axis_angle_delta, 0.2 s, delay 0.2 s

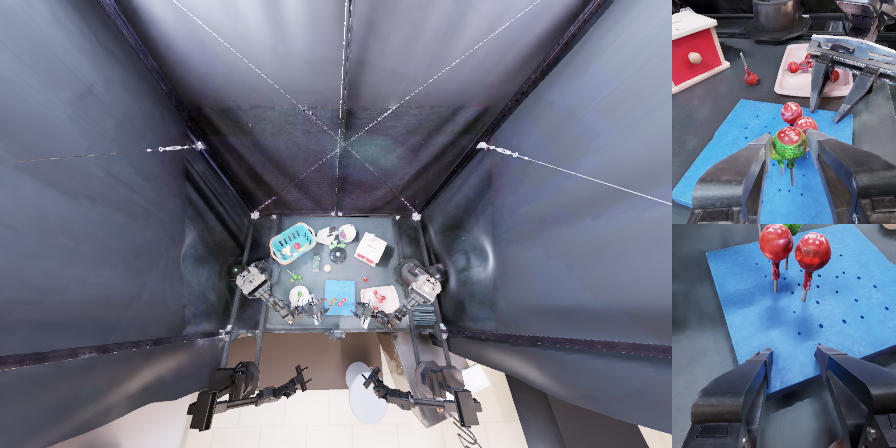R -193 -90 29, 34 82 -45, 93 -37 3, 31. L -174 40 112, 31 -93 -21, -95 -31 -5, 27. Camera -252 44 1246, 44 -3 -90, 0 -100 3

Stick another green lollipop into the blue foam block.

right position: -0.8 -0.1 -0.1; rotation: -0.33 0.61 0.73 1.2; gripper: 3.1
left position: -0.6 0.0 -0.2; rotation: -0.68 -0.19 -0.71 0.7; gripper: 0.8
